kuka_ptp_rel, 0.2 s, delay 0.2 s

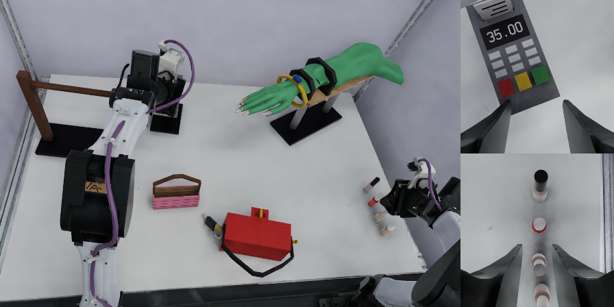R joints -44 70 38 -16 -32 -31, 269 -458 91, 78 0 -62, 0 -100 0, 32. L joints -10 113 94 -15 17 8, 537 175 177, 74 -40 -54, -47 -88 1, 56. Camera -118 200 859, 56 -21 -80, -11 -98 18

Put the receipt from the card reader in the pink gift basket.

R: GRIP(31.5)
L: PTP_REL {A1 -0.72, A2 2.19, A3 2.26, A4 0.29, A5 -2.92, A6 -1.56}
L: GRIP(57.5)
